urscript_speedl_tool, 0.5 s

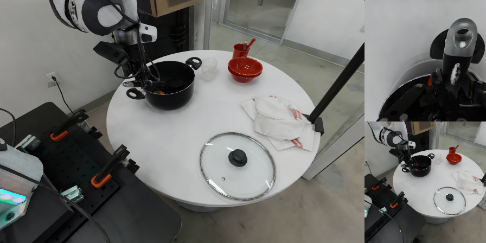R -173 422 562, 1 100 -2, -75 2 67, 28. Camera 563, -3 76 65, 100 4 0

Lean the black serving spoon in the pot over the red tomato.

speedl(in_tool([0.005, -0.023, 0.031, 0.01, 0.00, -0.17]), a=5)
rq_move(255)
